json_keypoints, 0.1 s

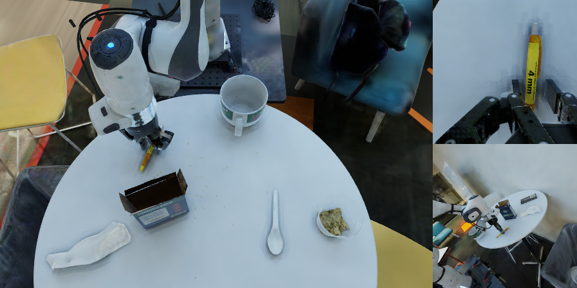R 464 -123 14, 0 0 -100, 32 95 0, 33. Camera 814 39 725, -45 0 -89, 0 100 0
{"arm": {"points": [464.1, -122.7, 134.1, 455.8, -148.3, 14.2, 472.8, -97.6, 14.1]}}

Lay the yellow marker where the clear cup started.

{"arm": {"points": [464.3, -122.9, 146.5, 455.9, -148.4, 26.6, 472.7, -97.6, 26.5]}}
